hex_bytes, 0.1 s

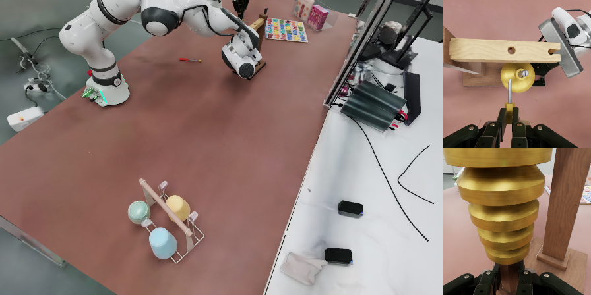R 176 782 1220, 6 38 92, 100 -2 -6, 23. L 139 577 1263, 8 97 -25, -55 -16 -82, 13. Camera 859, 6 80 59, 100 -7 0

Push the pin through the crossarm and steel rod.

7FE801806800800800FEB803804801800800800FEE
